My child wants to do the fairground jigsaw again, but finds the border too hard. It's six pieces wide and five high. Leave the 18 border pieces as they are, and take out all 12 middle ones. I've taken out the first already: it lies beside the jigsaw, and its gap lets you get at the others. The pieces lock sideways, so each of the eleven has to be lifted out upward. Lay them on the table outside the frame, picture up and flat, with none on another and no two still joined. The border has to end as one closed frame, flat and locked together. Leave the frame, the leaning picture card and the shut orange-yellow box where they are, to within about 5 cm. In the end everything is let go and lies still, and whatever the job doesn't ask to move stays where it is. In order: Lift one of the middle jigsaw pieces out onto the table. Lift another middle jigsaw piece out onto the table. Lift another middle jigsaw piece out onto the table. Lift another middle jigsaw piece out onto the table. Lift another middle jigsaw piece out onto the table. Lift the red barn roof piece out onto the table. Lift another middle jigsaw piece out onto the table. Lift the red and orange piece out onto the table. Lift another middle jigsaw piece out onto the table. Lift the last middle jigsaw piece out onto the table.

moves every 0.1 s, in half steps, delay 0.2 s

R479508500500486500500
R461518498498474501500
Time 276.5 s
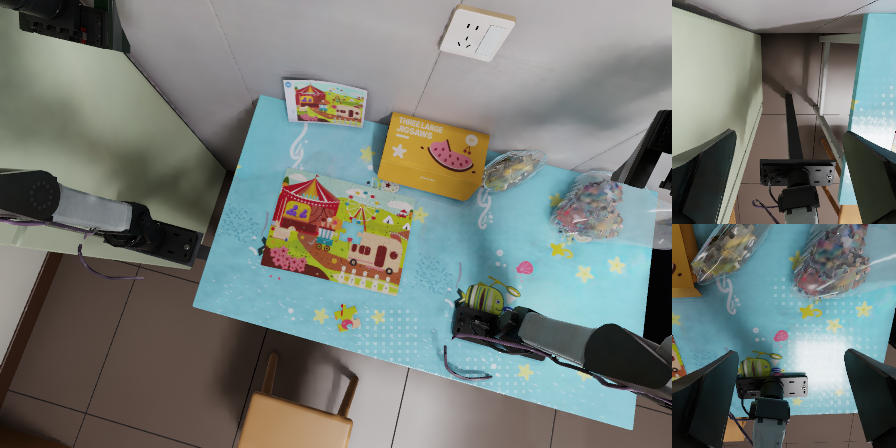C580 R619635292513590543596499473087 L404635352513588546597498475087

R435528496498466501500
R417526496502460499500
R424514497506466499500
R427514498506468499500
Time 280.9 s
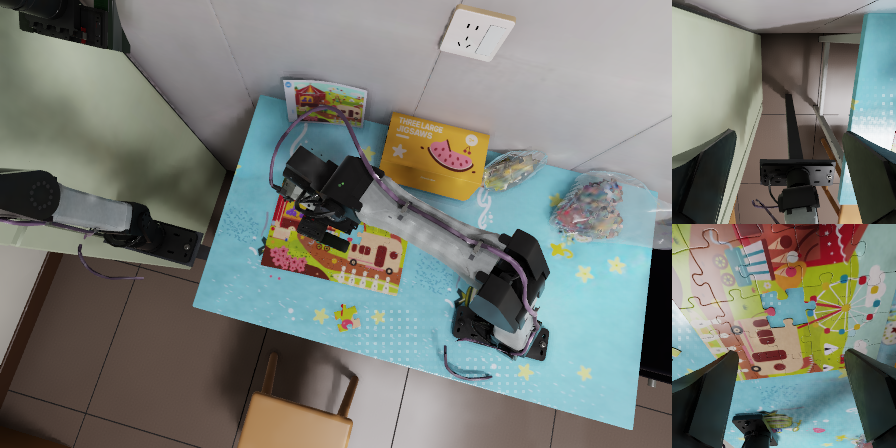C580 R506690286489599503537501593087 L404635352513588546597498475087

R498516492499484485500
R503516489498484483500
R504512491497484486500
R503512494497484486500
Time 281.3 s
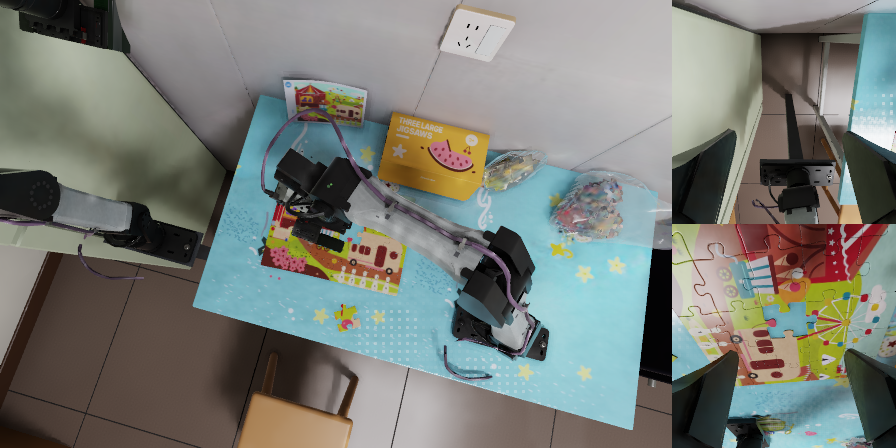C580 R503692286491600502532501595087 L404635352513588546597498475087

R507510492497486486500
R510506493497490486500
R513502491498492488500
R514500493498494488500
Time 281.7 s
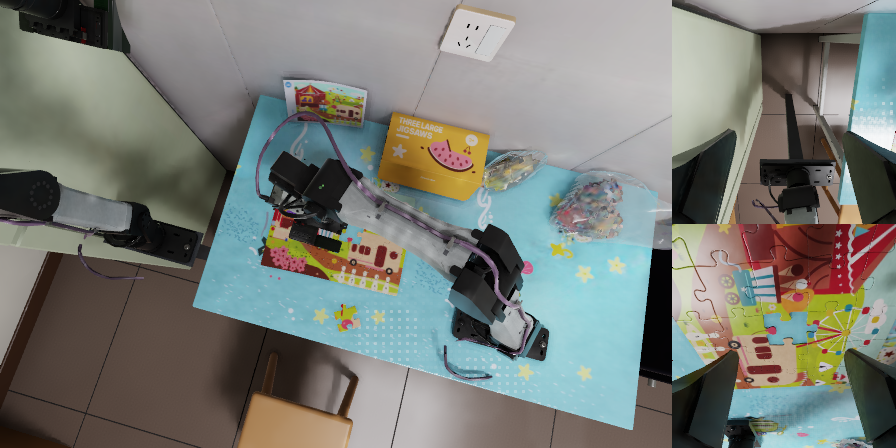C580 R502694286492600502528501596087 L404635352513588546597498475087

R516500492498494488500
R514498493499496489500
R514500493499496489500
R514500493499496489500
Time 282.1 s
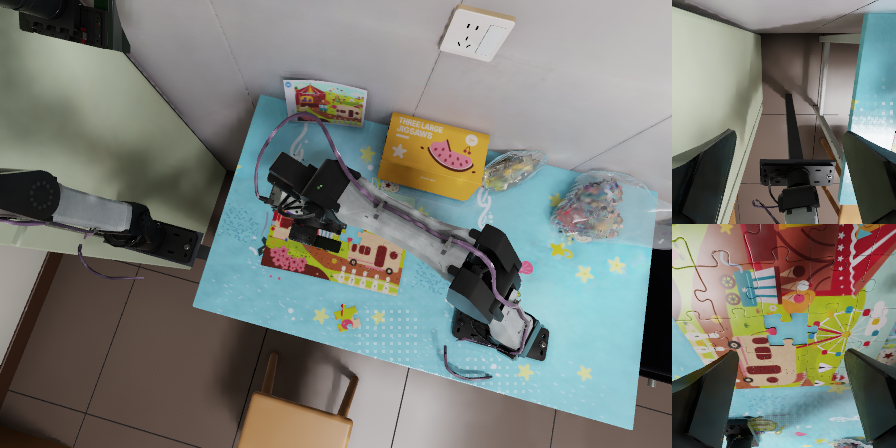C580 R502694286492600502527501596087 L404635352513588546597498475087

R514500493499496489500
R514500493499496489500
R514500493499496489500
R512500493499496489500
R510500493498498492500
R507500496
R505500497
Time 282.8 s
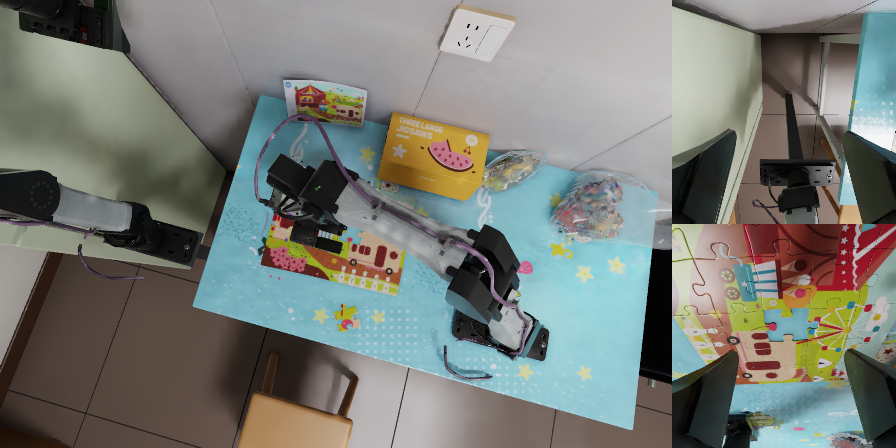C580 R503694285496600501526500597087 L404635352513588546597498475087

hold
hold
hold
R500512500500498500460
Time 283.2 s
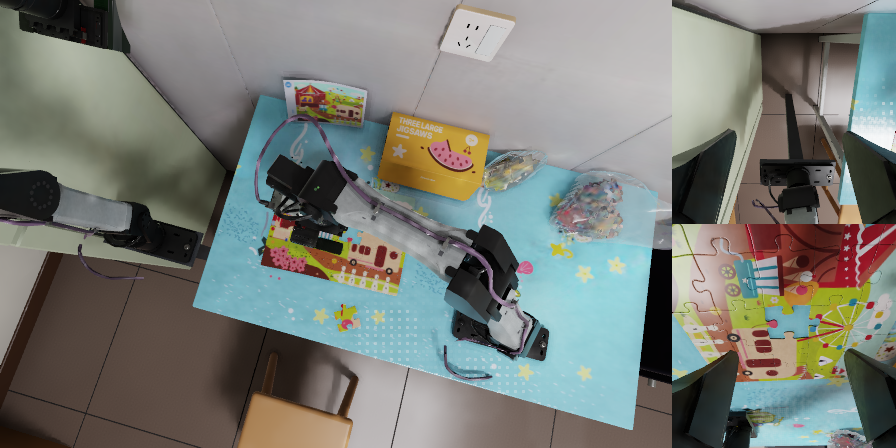C580 R503694285497600501526500597087 L404635352513588546597498475087

R498522501501498502460
R496530502501498502460
R496538502501496502477
R495532503502498504484
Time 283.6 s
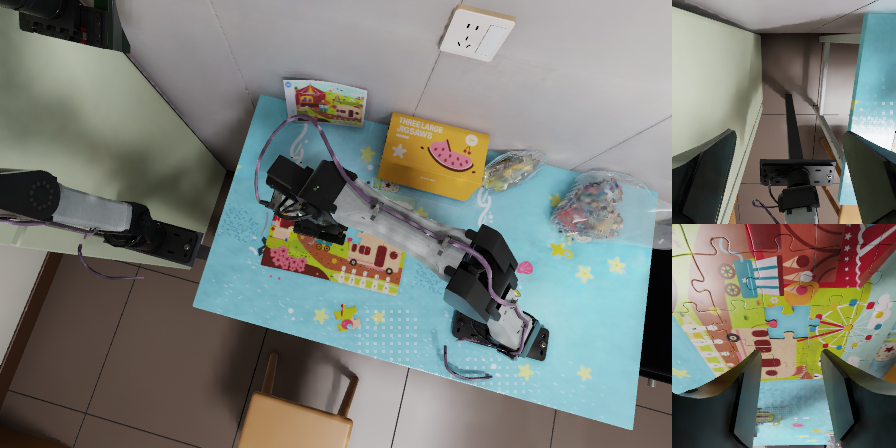C580 R503694285497600501525500597042 L404635352513588546597498475087

R495534503502498504495
R495532503
R495534503
R495534503
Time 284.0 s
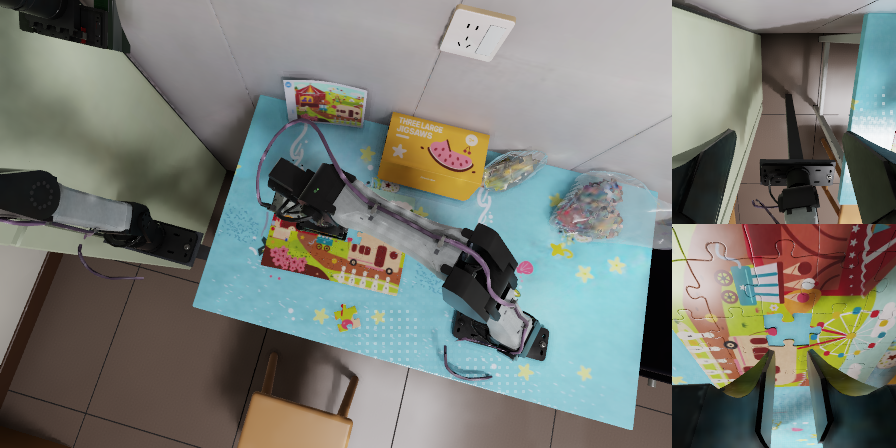C580 R503697285497600501524500597026 L404635352513588546597498475087

R496534502
R496534500
R496528500
R496522502
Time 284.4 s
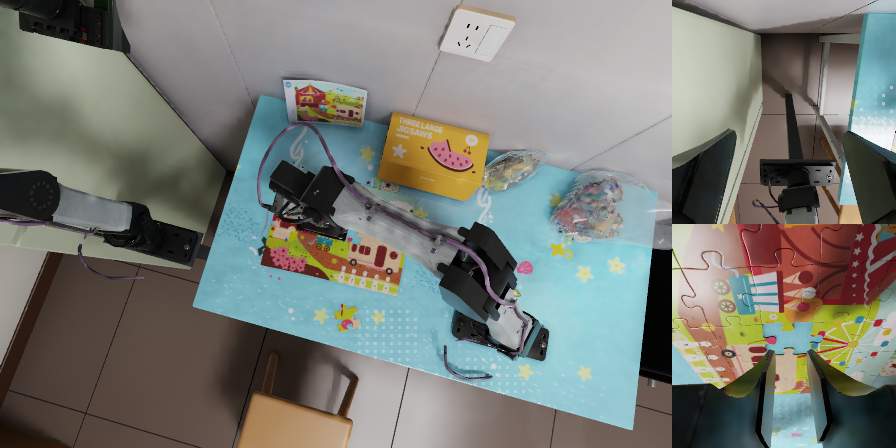C580 R503700285497600501524500597026 L404635352513588546597498475087

R496518502
R497516499
R500516500
R500516500
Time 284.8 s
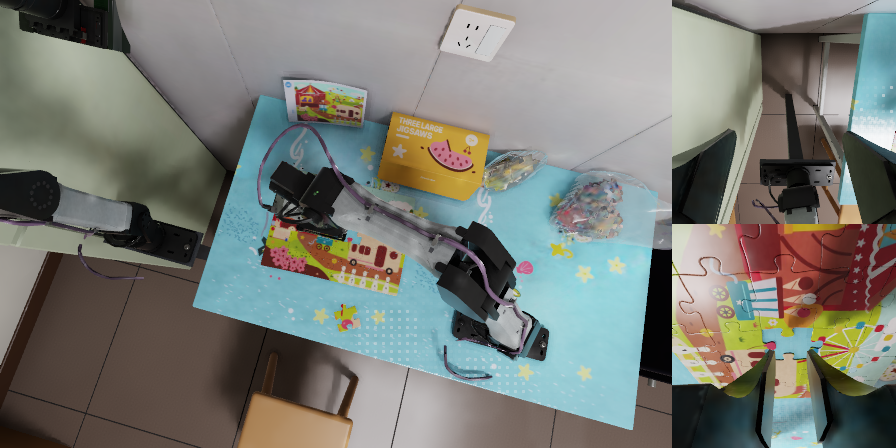C580 R503701285496600501524500597026 L404635352513588546597498475087

R500516500
R500516500
R500516500
R497512499
R496506502
R496502502
hold
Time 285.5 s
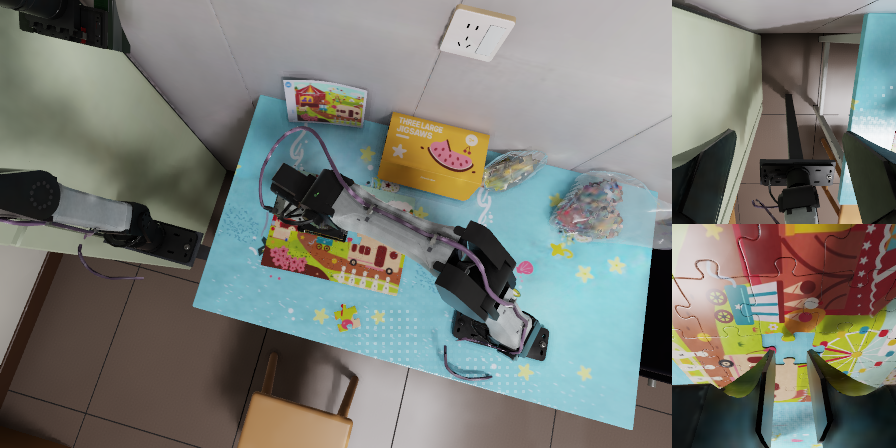C580 R503703285496600501524500597026 L404635352513588546597498475087

hold
hold
R501510497499500498500
R503516496498500496500
R503518496
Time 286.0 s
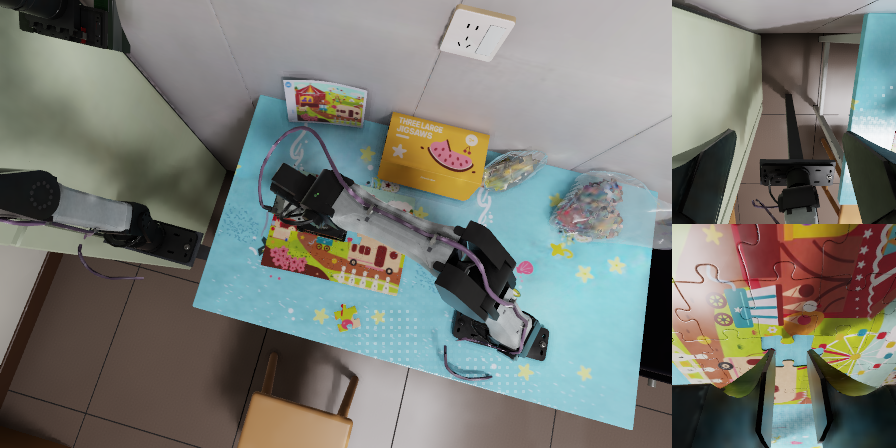C580 R503703285496600501524500597026 L404635352513588546597498475087

R503520496497500495500
R503520496497500495500
R501514497
R502510499
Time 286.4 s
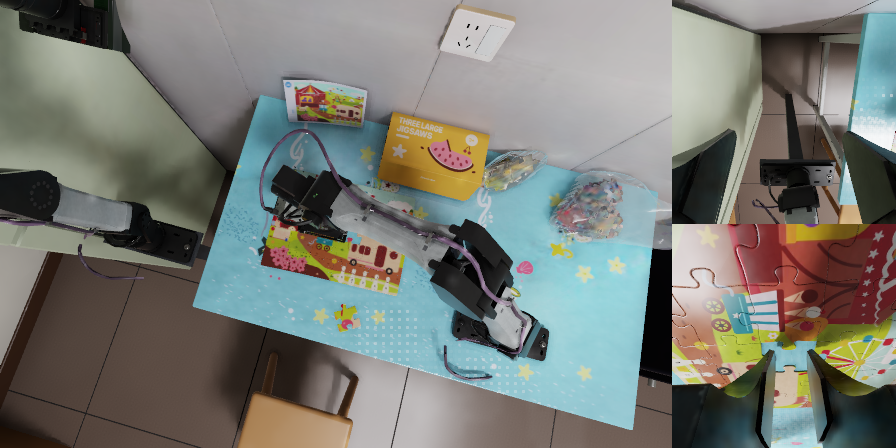C580 R504707284498600500524501597026 L404635352513588546597498475087

R500506500499500498500
R500504500
R502504499
R502504499
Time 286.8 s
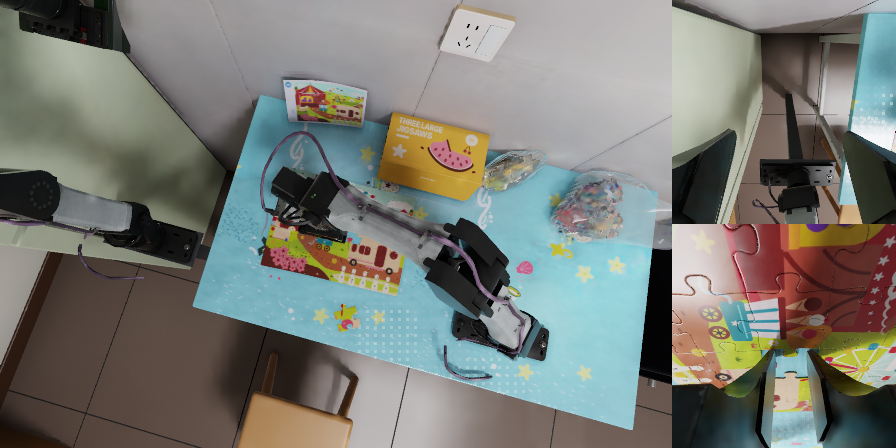C580 R504707284499600500524500597026 L404635352513588546597498475087

R502504499
R502504499
R502504499
R502504499
R502504499
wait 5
R500500500499500498482
R498496501500500500482
R497490499499500503490
R496484497
R494476497499500507500
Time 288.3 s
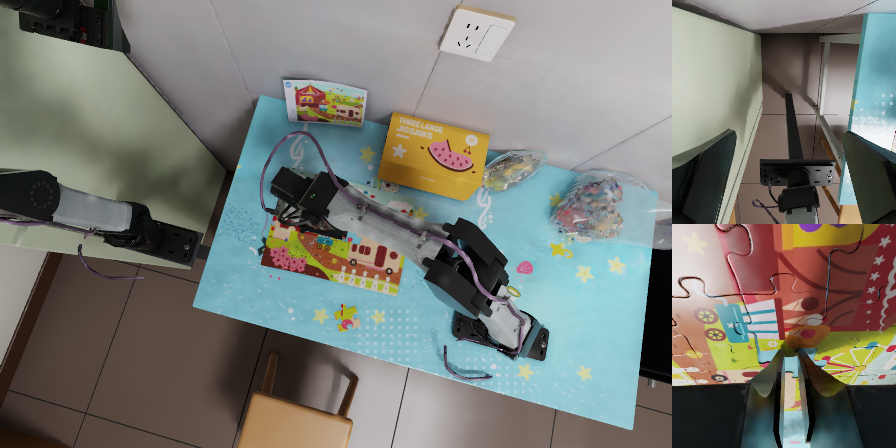C580 R504707285500600501524499597010 L404635352513588546597498475087

R493468499502500508500
R491460500503500510500
R489452501505500513500
R488442502506500515500
R486434503507500517500
R484426504508500519500
R484416504509500522500
R486426503508500519500
R488438502506500515500
R490454498504500512500
R492464497501500511500
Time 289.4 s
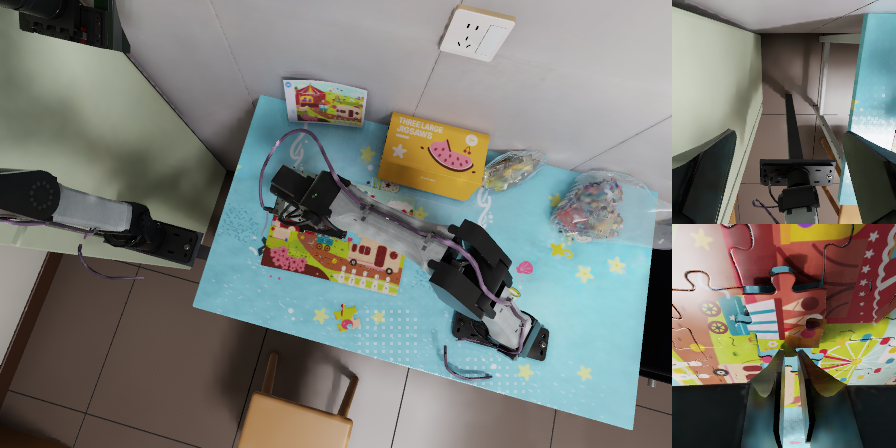C580 R503705286498600503524498597010 L404635352513588546597498475087

R492468497500500509500
R494474497499500507500
R495478498501500506500
R495476498501500506500
R495476498501500506500
R494476497499500507500
R494476497499500507500
R494476497499500507500
R495476498501500506500
R495476498501500506500
R495478498501500506500
R495478498501500506500
R495478498501500506500
R495478498501500506500
R495478498501500506500
R495478498
R493462499503500510500
R489448501505500513500
R484442479504494512500
R481440456502488508500
R476452429497486504500
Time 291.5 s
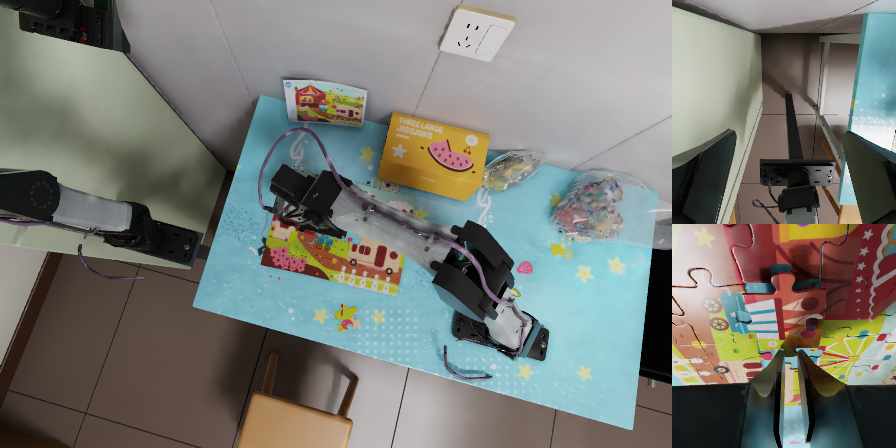C580 R502701285495600504523497597010 L404635352513588546597498475087

R476466411496484500500
R479472409496488500500
R482474410496492500500
R485474408496496500500
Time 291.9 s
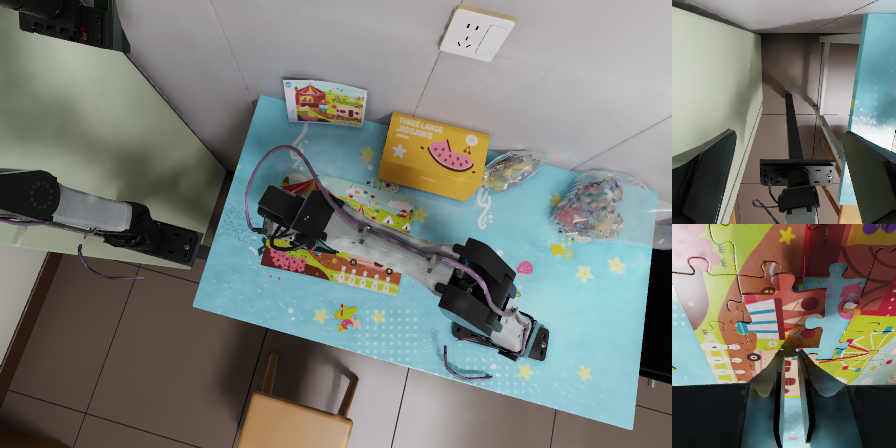C580 R498699274496600503512498599010 L404635352513588546597498475087

R487478407497496499500
R496480432
R496484432496500497500
R495486430496500497500
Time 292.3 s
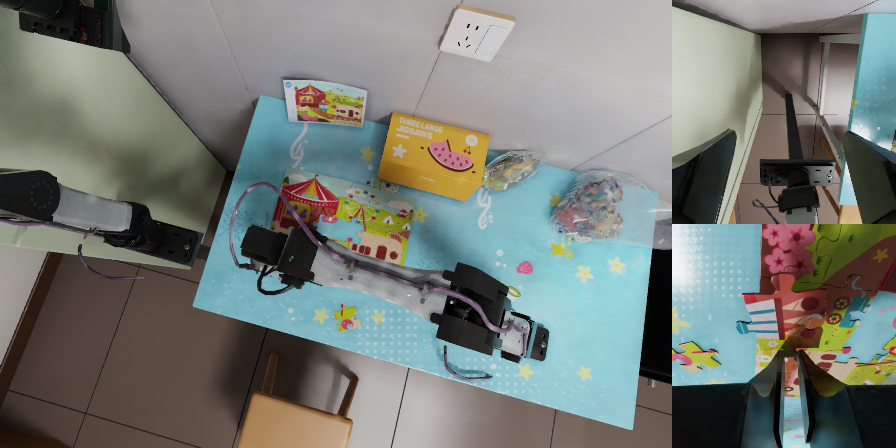C580 R493699260496600502504498600010 L404635352513588546597498475087

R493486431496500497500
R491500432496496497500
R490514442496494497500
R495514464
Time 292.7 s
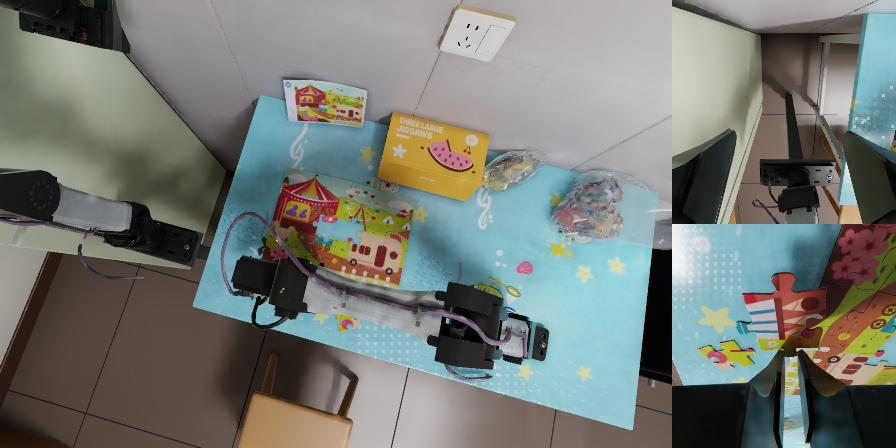C580 R492699249498600501498499600007 L404635352513588546597498475087

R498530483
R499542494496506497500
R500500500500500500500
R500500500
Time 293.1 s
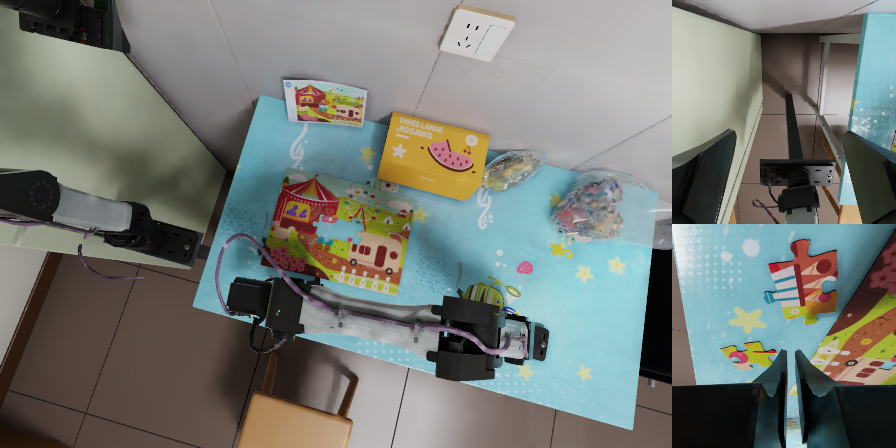C580 R492700246498600501495499600006 L404635352513588546597498475087

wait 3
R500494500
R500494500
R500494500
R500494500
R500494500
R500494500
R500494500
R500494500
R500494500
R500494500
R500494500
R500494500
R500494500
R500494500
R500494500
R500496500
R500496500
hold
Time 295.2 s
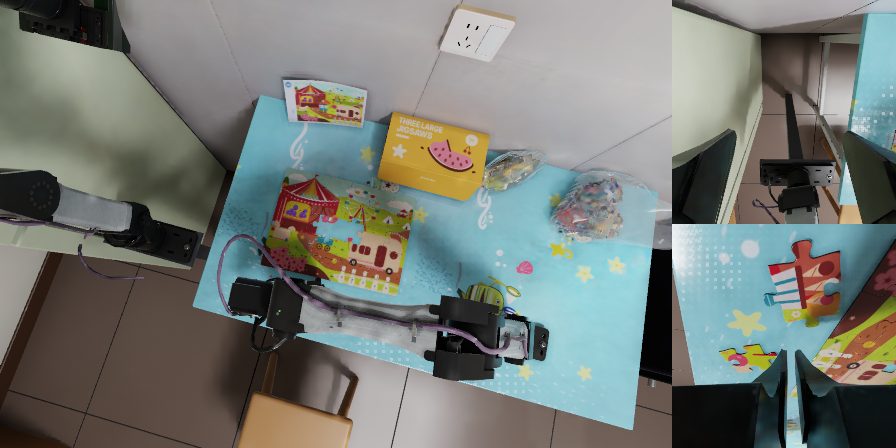C580 R492700246498600501495499600006 L404635352513588546597498475087

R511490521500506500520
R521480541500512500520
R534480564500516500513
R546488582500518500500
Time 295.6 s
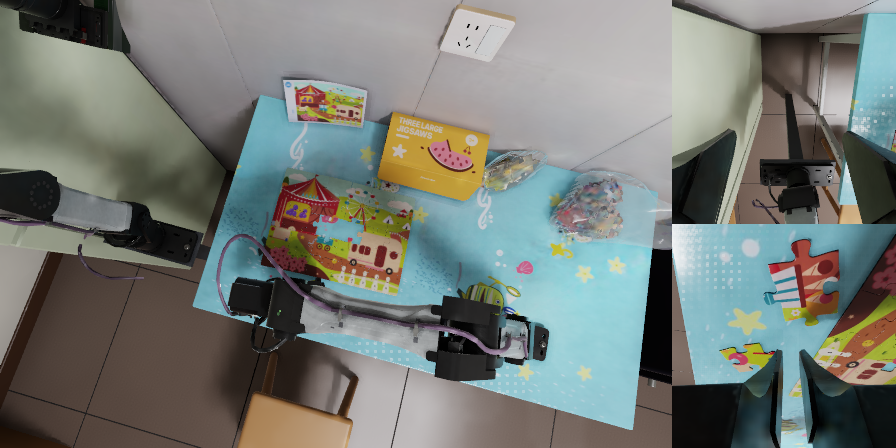C580 R492699247497600501496498600025 L404635352513588546597498475087

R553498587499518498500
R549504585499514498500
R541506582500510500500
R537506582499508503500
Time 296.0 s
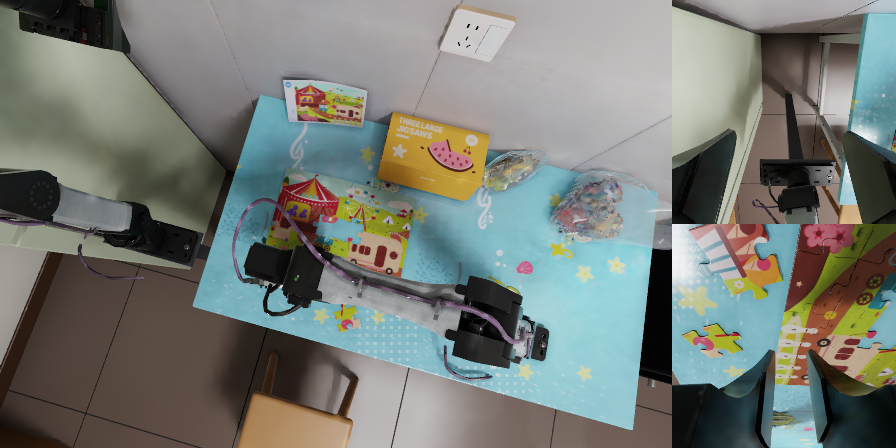C580 R500696262498600502509498600026 L404635352513588546597498475087

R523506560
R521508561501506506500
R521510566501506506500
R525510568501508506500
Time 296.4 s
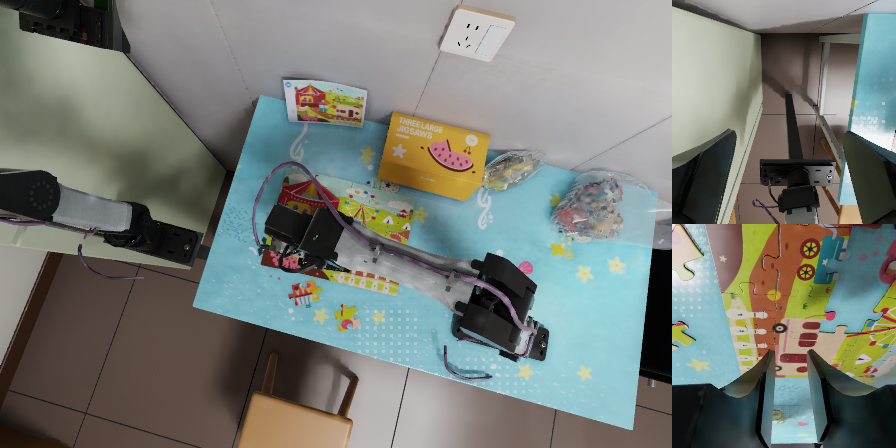C580 R505696271498600502515498599026 L404635352513588546597498475087

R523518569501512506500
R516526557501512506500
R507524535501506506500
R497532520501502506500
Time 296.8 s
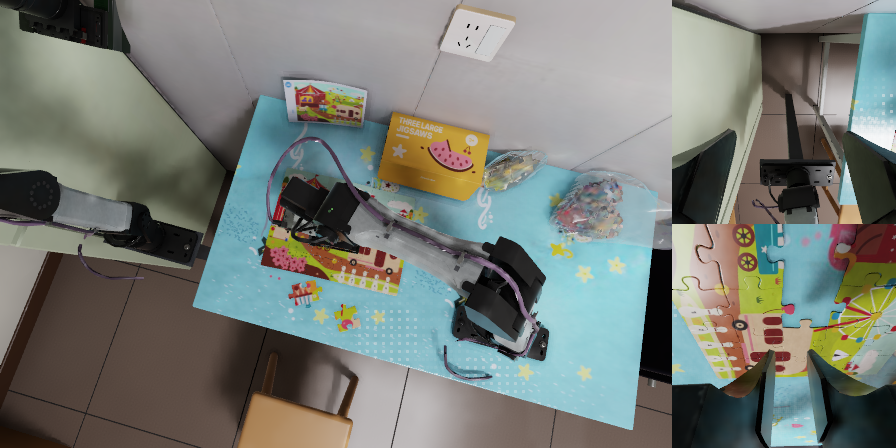C580 R510697280497600502522498598026 L404635352513588546597498475087

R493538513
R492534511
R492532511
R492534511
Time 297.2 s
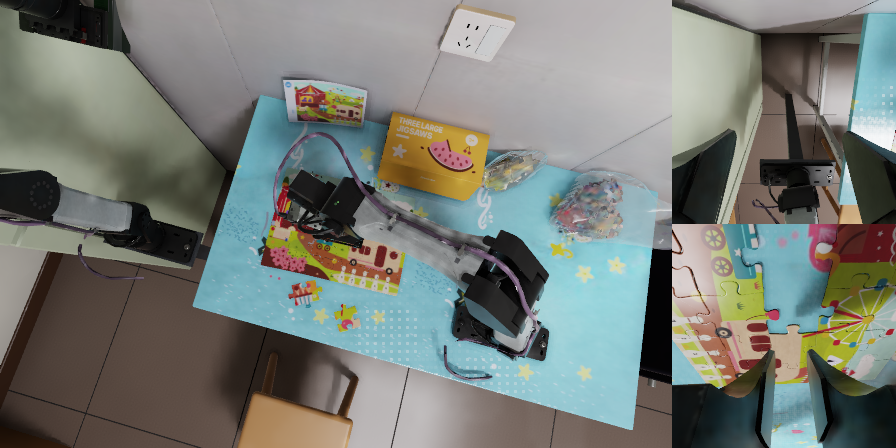C580 R511700282497600503523498597026 L404635352513588546597498475087

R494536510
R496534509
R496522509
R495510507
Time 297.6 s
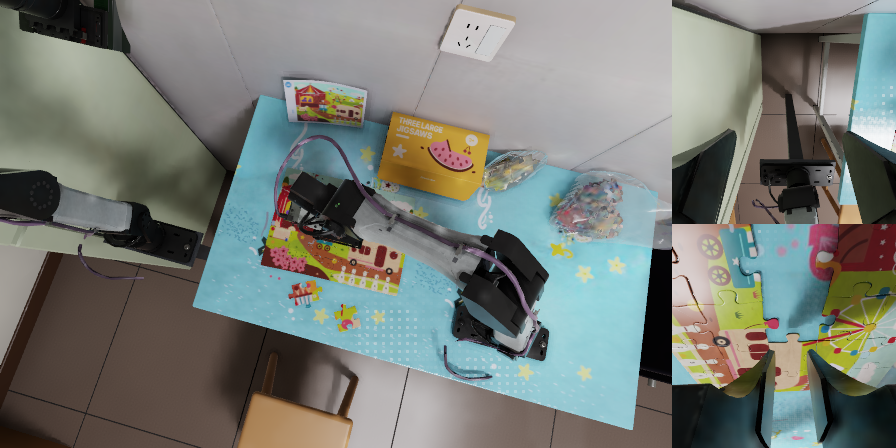C580 R511702282495600504523497597026 L404635352513588546597498475087

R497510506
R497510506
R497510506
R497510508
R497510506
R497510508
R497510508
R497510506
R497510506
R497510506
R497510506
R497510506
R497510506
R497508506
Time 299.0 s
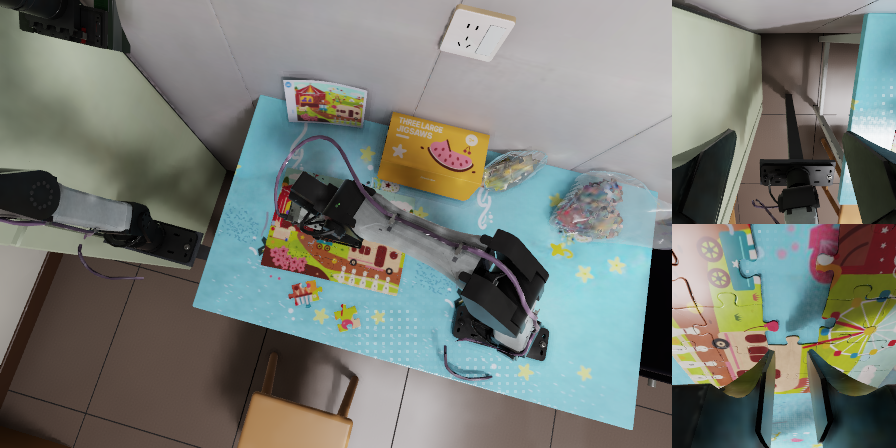C580 R511702282495600503523498597026 L404635352513588546597498475087

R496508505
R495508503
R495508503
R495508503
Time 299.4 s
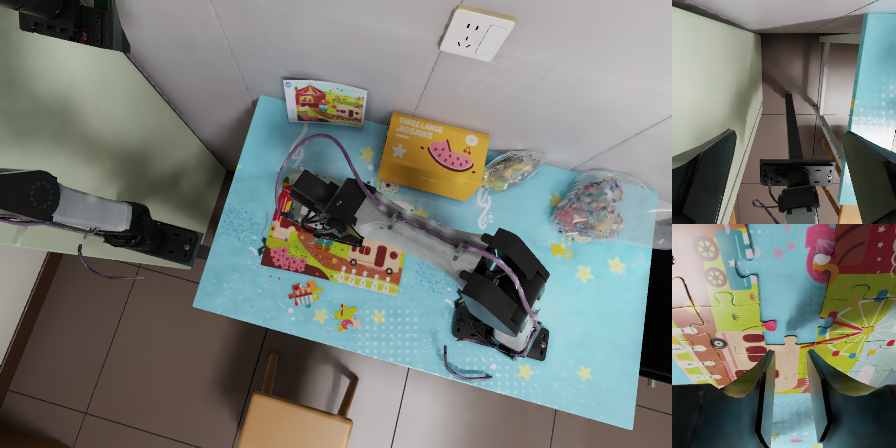C580 R511702282495600503523498597026 L404635352513588546597498475087

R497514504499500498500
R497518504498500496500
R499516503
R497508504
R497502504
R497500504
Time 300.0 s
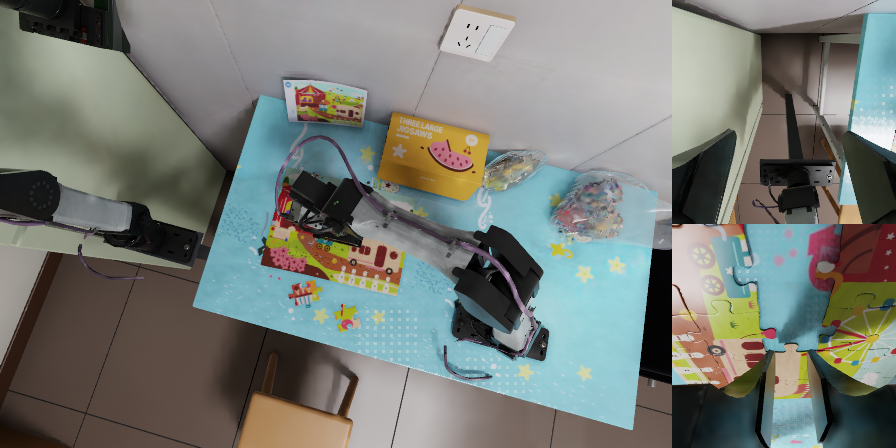C580 R511705282496600502523499597026 L404635352513588546597498475087

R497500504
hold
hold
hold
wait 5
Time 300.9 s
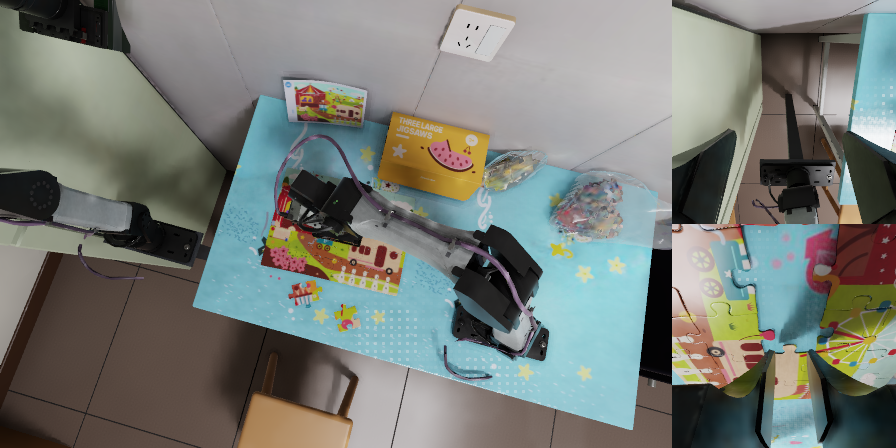C580 R511705283496600502523499597026 L404635352513588546597498475087

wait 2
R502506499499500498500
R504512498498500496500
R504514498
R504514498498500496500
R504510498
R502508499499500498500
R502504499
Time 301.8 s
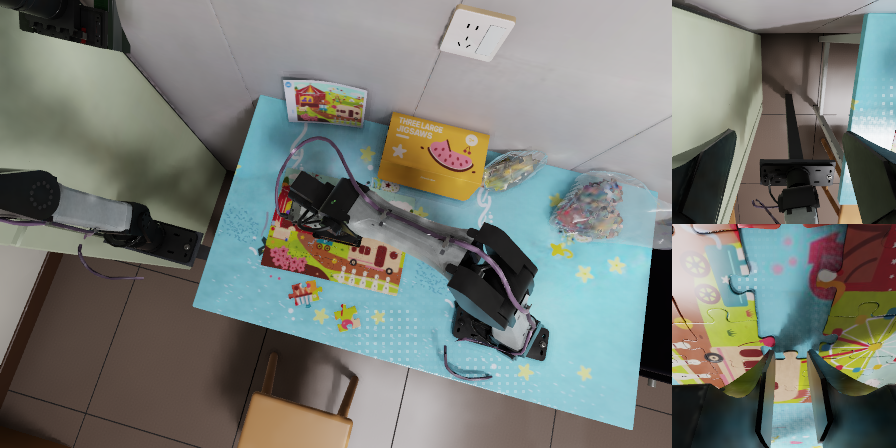C580 R511707283498600501523500597026 L404635352513588546597498475087

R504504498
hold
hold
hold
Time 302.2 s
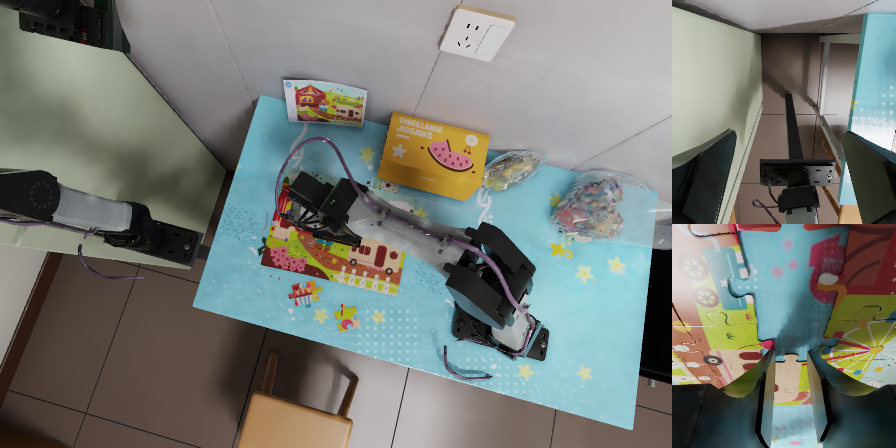C580 R511707283498600501523500597026 L404635352513588546597498475087

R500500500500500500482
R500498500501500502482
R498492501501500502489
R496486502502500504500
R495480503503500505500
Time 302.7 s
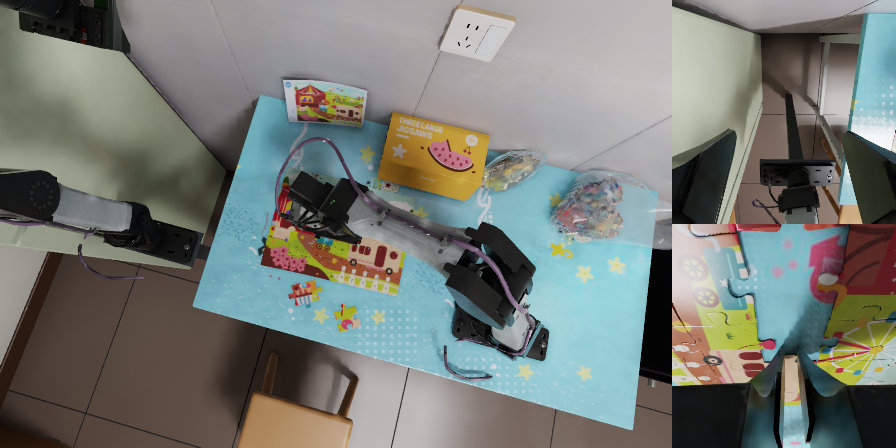C580 R511707283498600501523500597010 L404635352513588546597498475087

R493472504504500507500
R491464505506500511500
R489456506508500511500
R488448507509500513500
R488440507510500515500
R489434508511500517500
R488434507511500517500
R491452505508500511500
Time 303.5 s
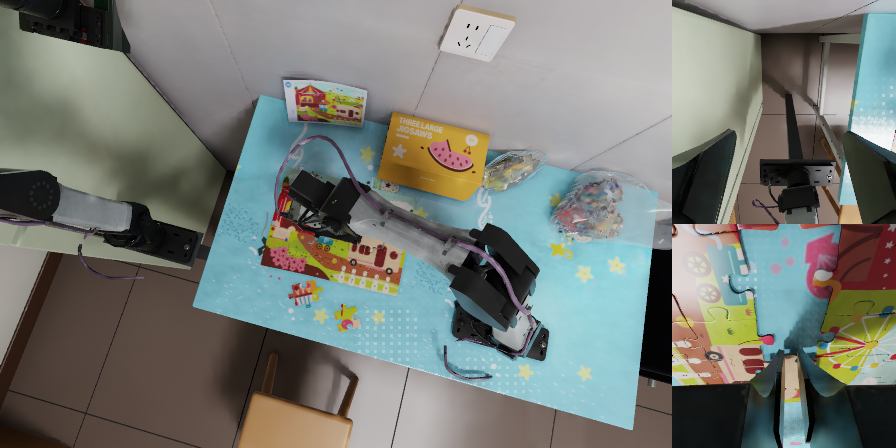C580 R510704283495600503523499597010 L404635352513588546597498475087

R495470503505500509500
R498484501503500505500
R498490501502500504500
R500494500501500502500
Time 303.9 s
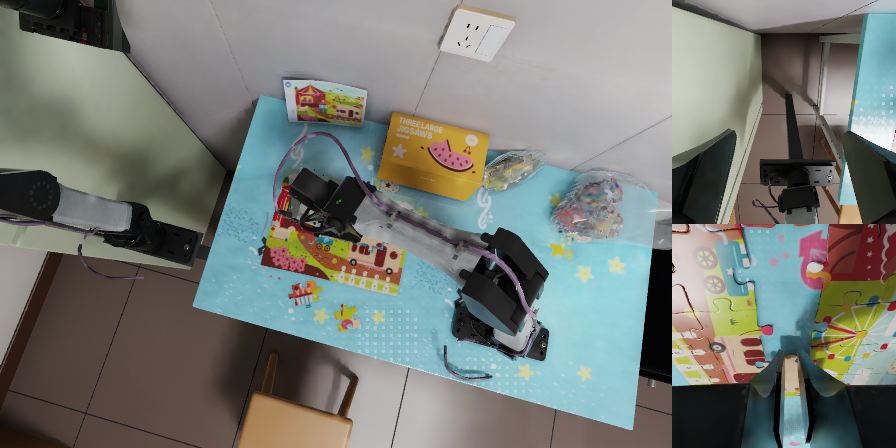C580 R510702284493600504523498597010 L404635352513588546597498475087

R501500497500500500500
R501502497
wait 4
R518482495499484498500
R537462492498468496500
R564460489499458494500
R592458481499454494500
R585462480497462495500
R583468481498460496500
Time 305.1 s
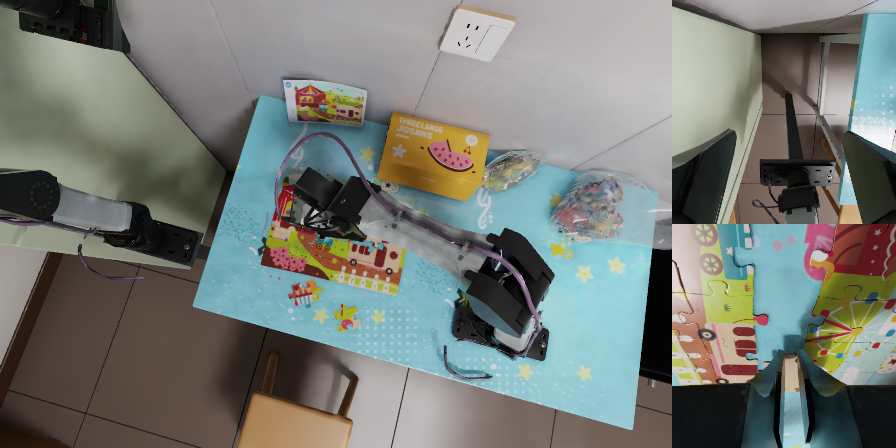C580 R516700283494600503508498600010 L404635352513588546597498475087

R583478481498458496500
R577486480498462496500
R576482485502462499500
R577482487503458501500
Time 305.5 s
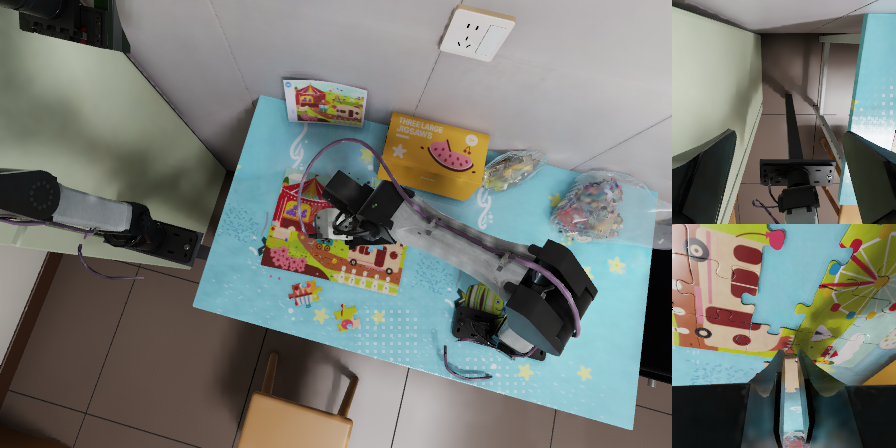C580 R529698281498600500490500599010 L404635352513588546597498475087

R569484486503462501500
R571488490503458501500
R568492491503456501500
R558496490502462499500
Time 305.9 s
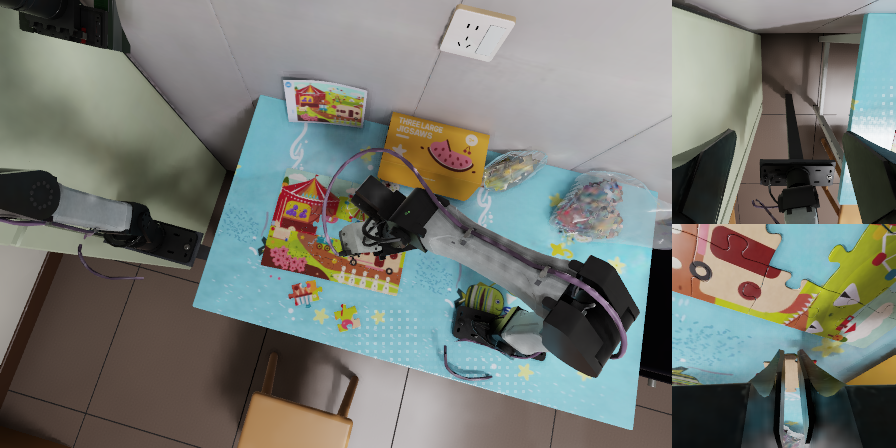C580 R540697279498600500473500596010 L404635352513588546597498475087

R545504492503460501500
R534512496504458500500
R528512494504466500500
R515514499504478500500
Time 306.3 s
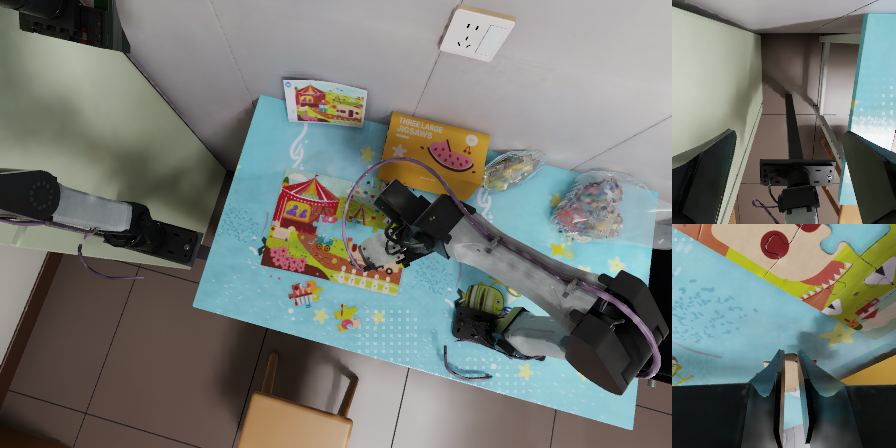C580 R549700278500600499454501589010 L404635352513588546597498475087

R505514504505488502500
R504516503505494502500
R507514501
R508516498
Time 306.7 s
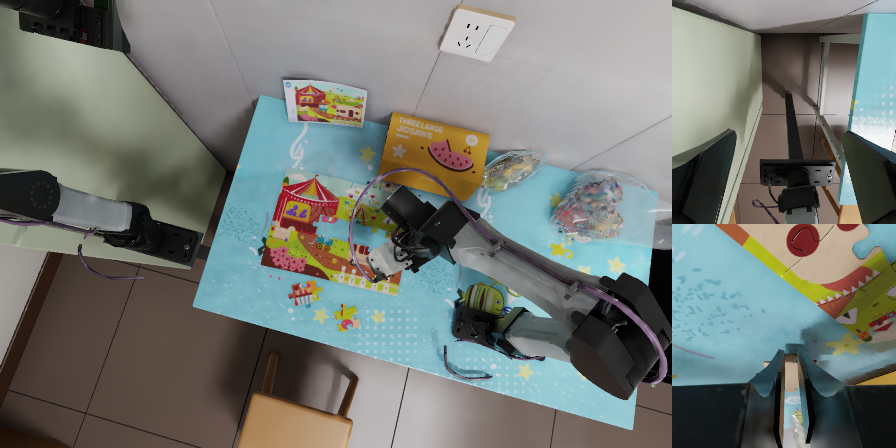C580 R549702278499600500448499585010 L404635352513588546597498475087

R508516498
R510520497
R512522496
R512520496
